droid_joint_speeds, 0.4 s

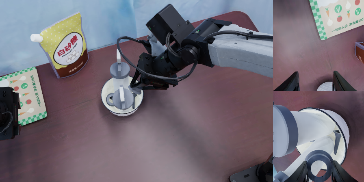R joints 26 98 68 -35 -27 47, 321 -71 115, 14 57 -81, -22 -78 -58, 31. L joints -14 89 76 -63 0 -90, 317 231 164, 24 -7 -97, 94 -23 25, 41. Camera 49 37 710, 39 -14 -91, -34 -94 0

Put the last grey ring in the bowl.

[0.04, 0.12, -0.10, 0.23, 0.02, 0.04, 0.79, 0.00, 0.00, 0.00, 0.00, 0.00, 0.00, 0.59]
